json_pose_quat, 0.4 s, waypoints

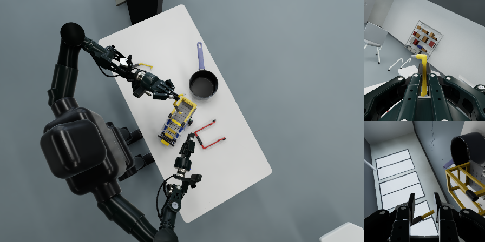R 409 -139 322, 68 71 -17, -33 8 -94, 29. L 422 27 463, 51 -85 12, -76 -38 53, 8. Camera 320 -207 1512, 7 13 -99, 88 -47 0
{"right": {"position": [0.409, -0.139, 0.322], "rotation": [0.625, -0.660, 0.388, -0.150], "gripper": 0.029}, "left": {"position": [0.422, 0.027, 0.463], "rotation": [0.534, 0.645, -0.153, 0.524], "gripper": 0.008}}

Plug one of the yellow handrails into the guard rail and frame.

{"right": {"position": [0.414, -0.100, 0.345], "rotation": [0.698, -0.569, 0.427, -0.084], "gripper": 0.030}, "left": {"position": [0.461, 0.017, 0.470], "rotation": [0.567, 0.617, -0.014, 0.546], "gripper": 0.000}}
